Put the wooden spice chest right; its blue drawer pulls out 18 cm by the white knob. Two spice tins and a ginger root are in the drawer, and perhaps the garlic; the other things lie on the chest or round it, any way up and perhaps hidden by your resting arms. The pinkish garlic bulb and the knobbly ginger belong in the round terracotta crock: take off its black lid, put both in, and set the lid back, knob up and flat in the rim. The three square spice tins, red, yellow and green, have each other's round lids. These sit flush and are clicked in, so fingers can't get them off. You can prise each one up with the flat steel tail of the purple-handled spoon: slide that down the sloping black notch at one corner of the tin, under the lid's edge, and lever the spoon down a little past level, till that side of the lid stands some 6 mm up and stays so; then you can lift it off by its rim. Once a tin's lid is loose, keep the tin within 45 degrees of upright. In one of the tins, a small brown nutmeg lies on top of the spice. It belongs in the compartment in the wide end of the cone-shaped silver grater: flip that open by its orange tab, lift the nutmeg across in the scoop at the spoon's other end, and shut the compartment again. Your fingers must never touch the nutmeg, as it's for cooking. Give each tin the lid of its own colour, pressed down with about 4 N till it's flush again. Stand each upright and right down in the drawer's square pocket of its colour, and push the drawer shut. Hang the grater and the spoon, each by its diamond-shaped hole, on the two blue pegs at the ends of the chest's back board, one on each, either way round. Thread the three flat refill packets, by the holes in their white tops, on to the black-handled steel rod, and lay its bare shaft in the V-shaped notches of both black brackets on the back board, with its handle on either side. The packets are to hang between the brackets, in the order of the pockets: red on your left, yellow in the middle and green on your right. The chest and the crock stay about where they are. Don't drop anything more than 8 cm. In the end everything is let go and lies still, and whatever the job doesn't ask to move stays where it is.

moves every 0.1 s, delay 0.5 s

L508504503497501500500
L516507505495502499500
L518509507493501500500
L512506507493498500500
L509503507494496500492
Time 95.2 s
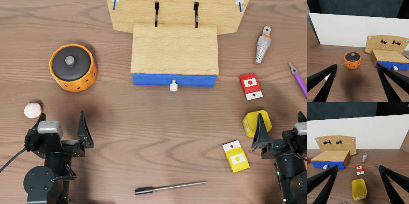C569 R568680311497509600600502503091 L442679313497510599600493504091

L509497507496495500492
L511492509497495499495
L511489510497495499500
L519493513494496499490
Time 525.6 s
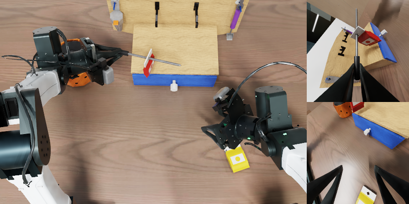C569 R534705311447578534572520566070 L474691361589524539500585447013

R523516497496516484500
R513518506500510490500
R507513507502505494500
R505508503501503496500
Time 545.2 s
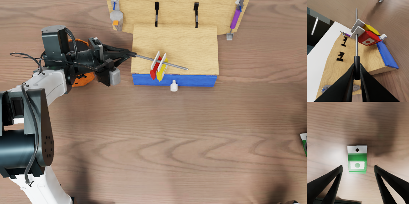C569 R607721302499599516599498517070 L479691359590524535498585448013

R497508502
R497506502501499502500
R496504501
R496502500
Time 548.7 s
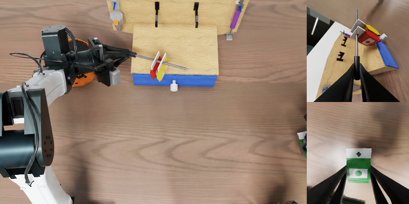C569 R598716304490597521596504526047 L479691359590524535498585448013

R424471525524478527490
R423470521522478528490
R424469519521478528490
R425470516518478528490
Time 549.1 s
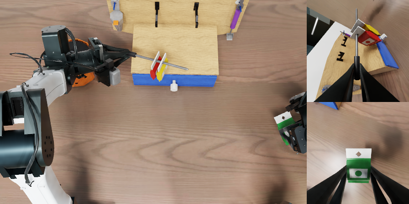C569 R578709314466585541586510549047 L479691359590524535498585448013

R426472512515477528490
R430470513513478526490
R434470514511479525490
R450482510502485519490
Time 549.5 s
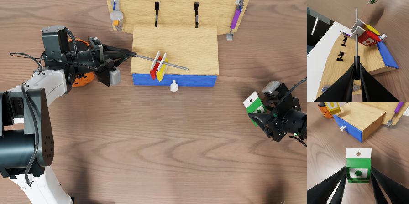C569 R555701325439559553568504574047 L479691359590524535498585448013

R464497506492491513490
R477499510491497507490
R482496516494500504490
R489492516498502503490
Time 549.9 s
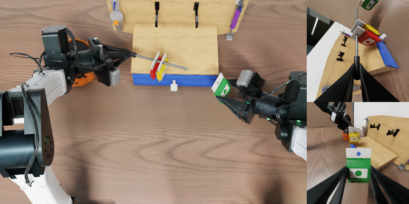C569 R532690335416525548546487588047 L479691359590524535498585448013

R495490515500503502490
R498491513500503501490
R499491513501503500490
R499491512502503500490
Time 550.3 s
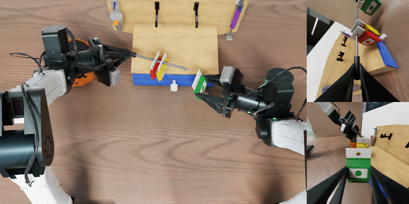C569 R522692335409519537538499593047 L479691359590524535498585448013

R499491512502503500490
R499493509
R499495506
R500497503
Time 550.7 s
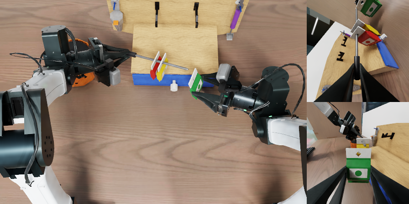C569 R521692335409518537538501592047 L479691359590524535498585448013

R500499501
hold
hold
hold
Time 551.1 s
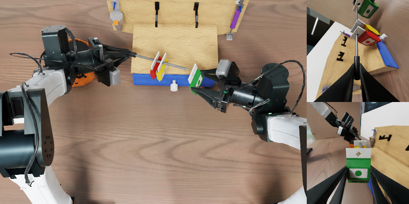C569 R521690338410518540540499592047 L479691359590524535498585448013

L504500498500501500490
L507500497500502500490
L509500497500503500490
L511500496500503500490
L511499496500503500490
L511499496500503500490
L511499497500503500490
L510499497
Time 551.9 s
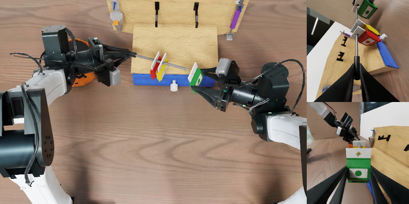C569 R521690338410518540541499591047 L479691359591524535498585448013

L507499498
L505499499
L504499499
L504499499
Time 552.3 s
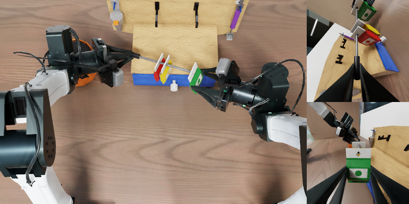C569 R521690338410518540541499591047 L482691358591524533496585447013

L504499499
L503499499
L502499499
hold
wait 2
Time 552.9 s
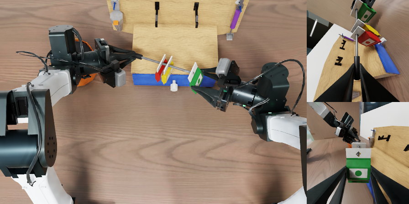C569 R521690338410518540541499591047 L483691358592525532496585447013

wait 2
R496501502
R493503503500501501490
R490505505
R489507506497503501490
R489507506496503500490
R490505507496503500490
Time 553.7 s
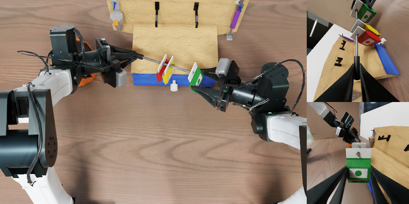C569 R521690338410518540541499591047 L484691358592524532496585447013

R492504507497502500490
R492504507 L499501501
R492504507 L499501501
R492503507
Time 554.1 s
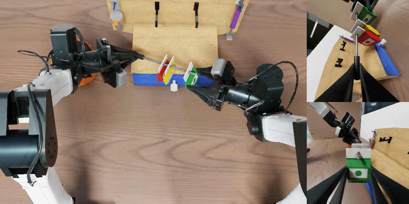C569 R517691339410517541541498591047 L484691358592524531495585448013

R495503506
R497502504
R498502503
R498502503
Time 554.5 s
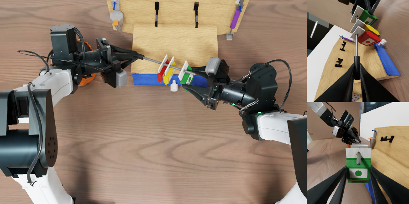C569 R515691341410517541541499591047 L484691358592524531495585448013

R499502503
R499502503
R499501502
hold
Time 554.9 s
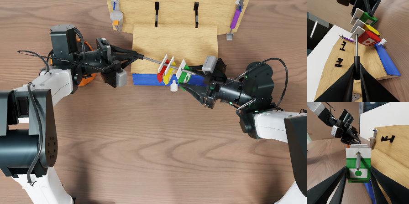C569 R514692341411517541542499591047 L484691358592524531495585448013

hold
hold
hold
R500500500500500500524
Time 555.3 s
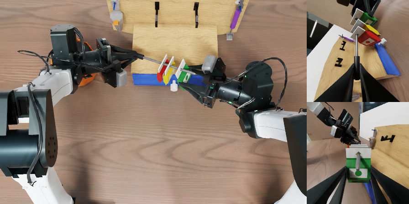C569 R513692342411518542542500591047 L484691358592524531495585448013

R500501500500500500524
R500501500500500500520
hold
hold
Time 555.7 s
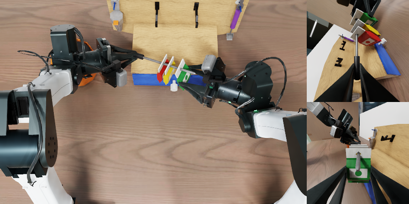C569 R513692342411518542542500591047 L484691358592524531495585447013

hold
L500500498
hold
hold
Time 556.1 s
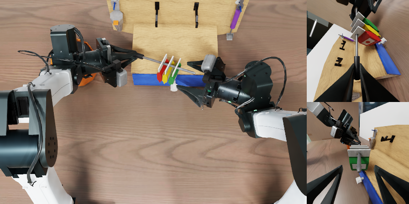C569 R513692342411517542542500591070 L484691358591525532495585447013

hold
hold
hold
hold
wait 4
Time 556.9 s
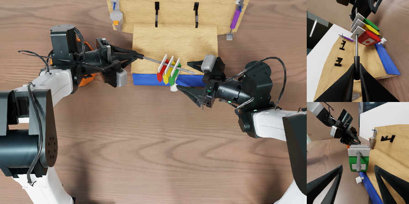C569 R513692342411517542542500591070 L484691358592525532495585447013

hold
hold
hold
hold
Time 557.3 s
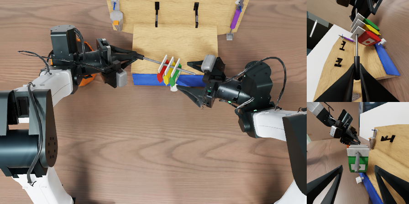C569 R513692342411517542542500591070 L484691358592524531495585447013

R505501498499501500500
R509502495498502499500
R517501490 L500496500501500500490
R526499487 L500492500502500500490
R531486488504501500500 L502486505501495503490
R529478488507498501500 L503480510499490506490
R533473488507496501500 L505470518496481511490
R538472487505495500500 L507465524493474514490
R533473488505494500500 L506468531492471517490
R524470492508493500500 L502471539493469517490
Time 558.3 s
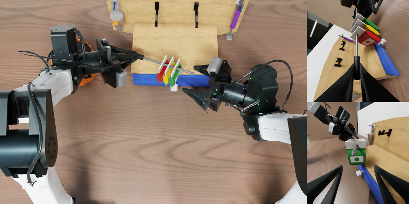C569 R520694341413520545546504589070 L484691358592524531495585447013

R511473496510493500500 L497475541497474514490
R504477497511494500500 L494478540500480510490
R500481497509495500500 L490480539503486506490
R500483498507496500500 L490487538503490503490
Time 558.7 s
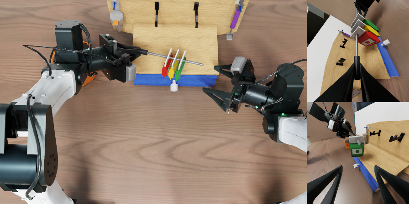C569 R533690338414522546548508587070 L488685360582539542494578438013

R501483499507497500500 L494496535502493502490
R501483500507497500500 L496498533501495502490
R501486500506498501500 L498496529502496501490
R500493500503499501500 L498494526503496501490
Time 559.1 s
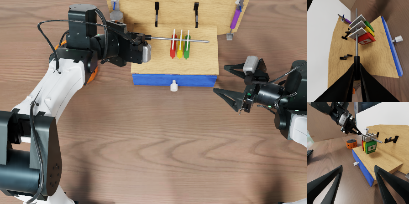C569 R536687337412520543545505589070 L488680369568549554497576435013

R500498499 L498497520503497501490
L497499517503497501490
L497499514503497501490
L497499512502497501490
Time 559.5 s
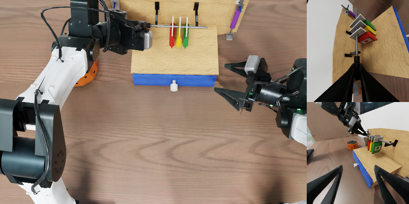C569 R536684337411518542543500590070 L488681376567550555497575434013

L497498511501497501490
L497498510501497501490
L497498510501497501490
R500502499 L497498510501497501490
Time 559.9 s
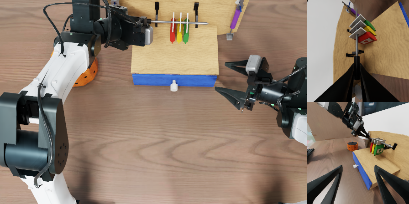C569 R536683337411517542542499591070 L489682378567549556498576435013

R500502499 L497497510501497501490
R500502499 L497497507501497501490
R500502499 L498495504
R500502499 L499496502
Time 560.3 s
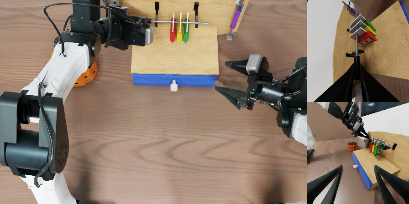C569 R536683337411517542542500591070 L489682379567549556498576435013

R500502499 L500496501
R500502499 L500497500
hold
hold
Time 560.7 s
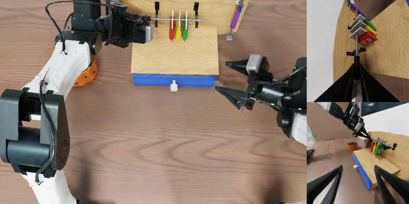C569 R536683337411517542542500591070 L488682381565550558498577436013

hold
hold
hold
hold
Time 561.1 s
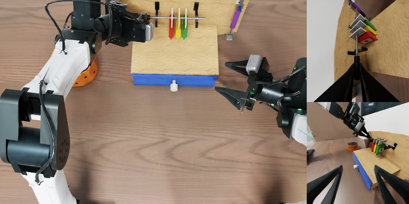C569 R536683337411517542542500591070 L488682381564550558499577436013

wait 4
L500502499
L500505499
L500508498
L500510497
L500513496
L500516496
L501516496
L500517495497501500490
L500517495497501500490
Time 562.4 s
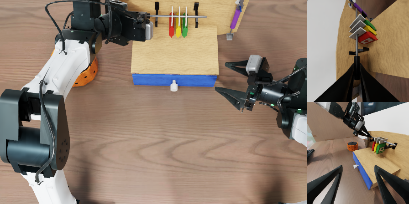C569 R536683337411517542543500590070 L488681382565548559499578438013

L500518495496501500490
L500519494496501500490
L500519494496501500490
L500517495496501500490
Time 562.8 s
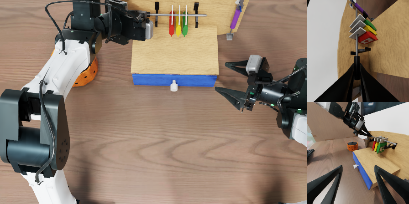C569 R536683337411517542543500590070 L488680382565547560499579439013

L500512497497501500490
L500507498
L500504499
L500504499
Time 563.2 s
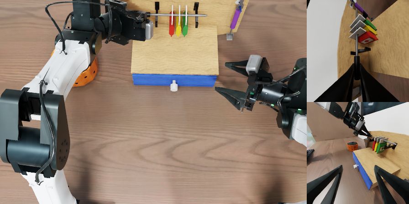C569 R536683337411517542543500590070 L488682382565547560499579438013

L499503500
L499503500
L499502500
L499502500
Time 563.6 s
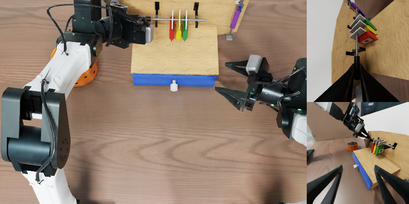C569 R536683337411517542543500590070 L488684381566548558499577437013

L499502501
L499502500
L499502501
L499502500
L499502500
hold
L499502501500499501527
L499502500500499501527
L499501500500499501520
hold
L499498501
L500498501
L500498501
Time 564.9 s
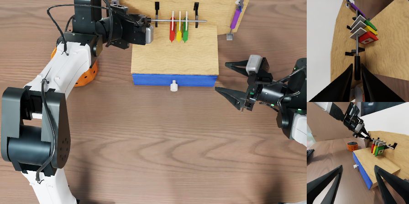C569 R536683337411517542543500590070 L488685381566549557499577436038

L500498500
L501498500
L501498500
L501497500
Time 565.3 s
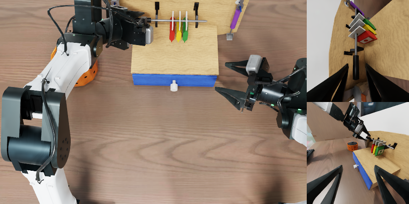C569 R536683337411517542543500590070 L488685381565549558499577436039

L501498500
L501498500
L501498500
L501498500
L501498500
L501498500
L500498500
L500498500
L500498500
L500493499
L500489498
L494485493
L488480490
L483473486504500499500
L478471483505500499500
L481479477
L485487471500502499500
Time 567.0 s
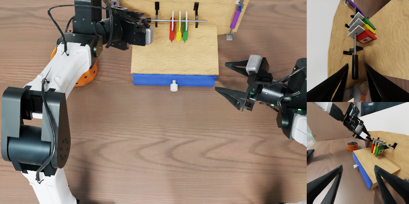C569 R536683337411517542543500590070 L488686380565551557498576434039

L493496468498503499500
L499499469499503499500
L501498478
L501495488
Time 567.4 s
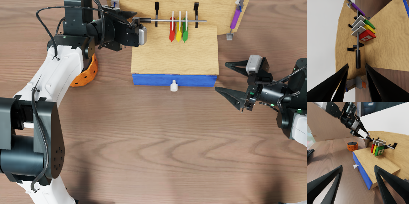C569 R536683337411517542543500590070 L482679377563549560499578437039

L501492495
L502492495
L502492495
L501492495
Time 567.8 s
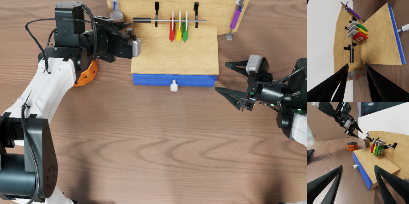C569 R536683337411517542543500590070 L480681368563551558498576435039

L501493496
L500496498
hold
hold
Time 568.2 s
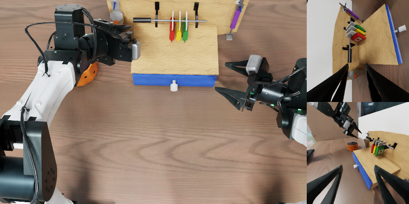C569 R536683337411517542543500590070 L480681367564551558498576435039

hold
hold
hold
hold
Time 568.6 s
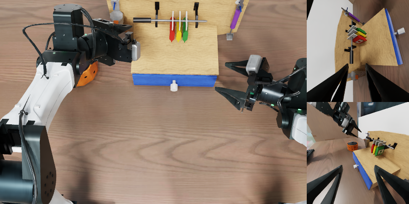C569 R536683337411517542543500590070 L481679366565549557498577436039

hold
hold
hold
hold
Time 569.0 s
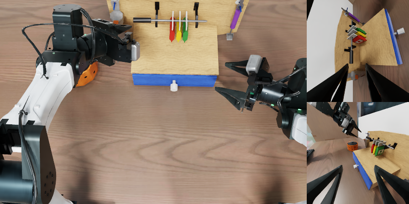C569 R536683337411517542543500590070 L480679366565549557498577436039

hold
hold
hold
hold
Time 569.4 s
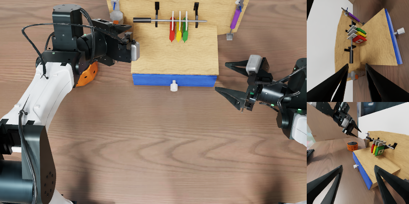C569 R536683337411517542543500590070 L480679366565549558498577436039

hold
hold
hold
hold
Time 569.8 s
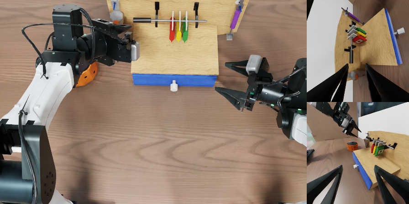C569 R536683337411517542543500590070 L480679366565549558498577436039

done
